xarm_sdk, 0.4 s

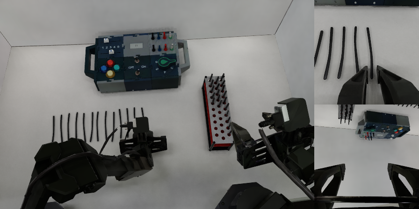R 168 -247 385, 79 22 -57, -23 97 6, 71. L 299 -5 26, 73 -3 -68, -4 -100 0, 13. Camera -31 -39 931, 43 -2 -90, -9 -100 -2
right.set_servo_cartesian([167.7, -247.1, 385.4, 174.0, 55.0, -171.6])
right.set_gripper_position(850)
left.set_servo_cartesian([298.7, -5.2, 26.1, 179.7, -47.3, -1.8])
left.set_gripper_position(157)

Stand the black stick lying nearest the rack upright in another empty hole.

right.set_servo_cartesian([167.6, -247.1, 385.6, 173.9, 55.0, -171.6])
left.set_servo_cartesian([297.2, -5.5, 12.1, 179.4, -47.4, -1.5])
left.set_gripper_position(171)
